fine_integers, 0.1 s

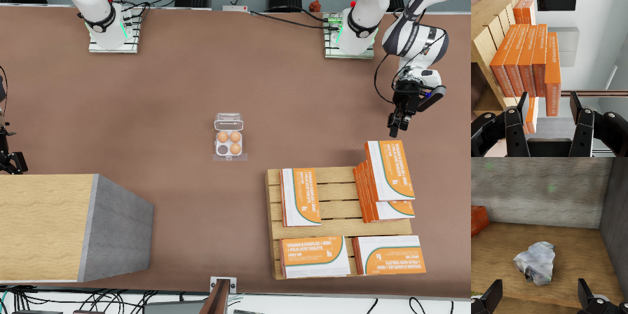R 733 -629 245, 91 18 -38, 20 -98 0, 88. L 502 549 212, 94 -34 -1, 0 -1 100, 56. Camera 876 35 1040, -32 0 -95, -2 100 0
73315,-62934,24475,-25071,-2481,-16881,8840,50155,54858,21235,13610,9511,9523,5615

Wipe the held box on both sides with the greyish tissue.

75100,-62521,24248,-25070,-2478,-16880,8840,51854,54297,21198,13590,9536,9467,5652
